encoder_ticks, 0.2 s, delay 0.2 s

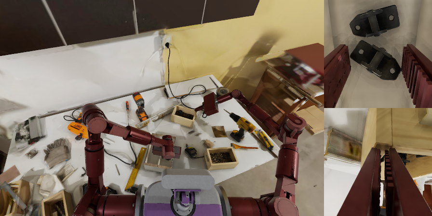R joints 6 62 -13 -53 146 65 107, 663 -174 104, 7 74 -67, -100 10 0, 2. L joints -58 95 32 -117 -138 45 -77, 317 51 37, 10 -1 -99, -15 -99 0, 39. Camera -104 72 1037, 64 1 -77, 2 -100 0
2112,2755,1902,1450,3708,2788,3266,2,1387,3131,2416,717,481,2555,1177,39

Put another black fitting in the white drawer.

2115,2756,1898,1447,3702,2789,3265,3,1389,3135,2419,712,485,2548,1175,52
